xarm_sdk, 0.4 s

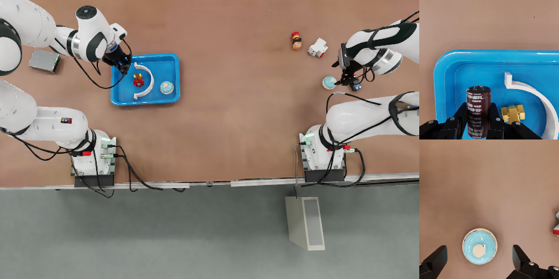R 296 -603 77, 3 19 -98, 100 0 3, 87. L 369 400 69, -1 0 -100, 4 -100 0, 32. Camera -238 -3 1104, 23 0 -97, -2 -100 0
right.set_servo_cartesian([296.2, -603.4, 76.9, 178.0, -11.1, 90.3])
right.set_gripper_position(843)
left.set_servo_cartesian([369.3, 400.0, 68.5, 180.0, 0.5, 2.2])
left.set_gripper_position(311)

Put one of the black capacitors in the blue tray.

right.set_servo_cartesian([292.6, -612.0, 22.5, 179.8, -10.0, 90.8])
right.set_gripper_position(849)
left.set_servo_cartesian([375.6, 399.5, 30.7, 180.0, 0.0, 2.6])
left.set_gripper_position(1)
